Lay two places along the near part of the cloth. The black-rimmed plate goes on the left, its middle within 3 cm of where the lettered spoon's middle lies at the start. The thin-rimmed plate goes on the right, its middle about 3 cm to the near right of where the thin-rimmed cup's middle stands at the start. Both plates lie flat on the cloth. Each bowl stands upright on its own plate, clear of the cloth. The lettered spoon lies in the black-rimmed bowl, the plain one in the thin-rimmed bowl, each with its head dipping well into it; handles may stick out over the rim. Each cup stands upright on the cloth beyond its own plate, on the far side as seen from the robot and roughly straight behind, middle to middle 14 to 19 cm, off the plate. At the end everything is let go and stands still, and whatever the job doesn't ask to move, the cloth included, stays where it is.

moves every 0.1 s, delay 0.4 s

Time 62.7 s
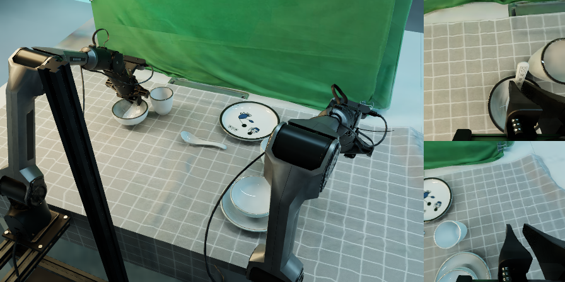C542 R582679437527585545586500449027 L440697513517591539591501458017

L497479492499500500513
L497475486499505503511
L498472483501510505500
L501478478501520511500
L503486474500527516500
L503492469499533520500
L502494466498536521500
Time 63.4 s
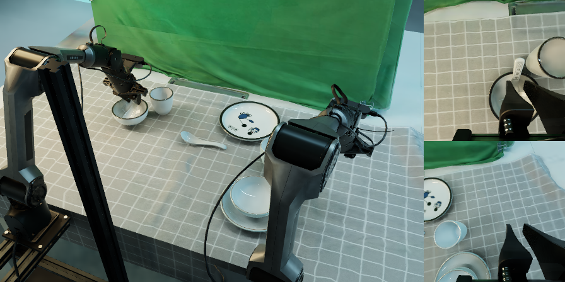C542 R582679437527585545586500449027 L439693511516592537591501458029

L499493466498538522500
L497492466498538522500
L495492467498537521500
L494492469498536521500
L493493474498530518500
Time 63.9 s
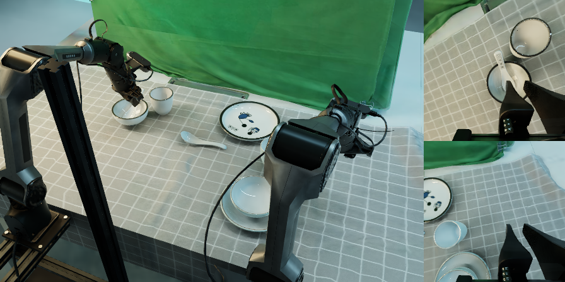C542 R582679437527585545586500449027 L439688502511594531567516428029

L494494478498525515500
L495495485499515509500
L496496491499508505500
L497497494499504503500
L498498495500503503500
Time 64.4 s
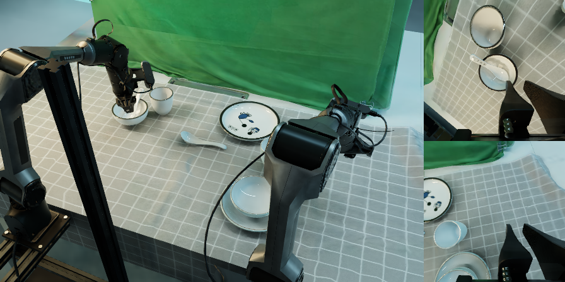C542 R582679437527585545586500449027 L438685492500597526522525406029

L498498495
L498498496
L499498496
L499499497
L499500498
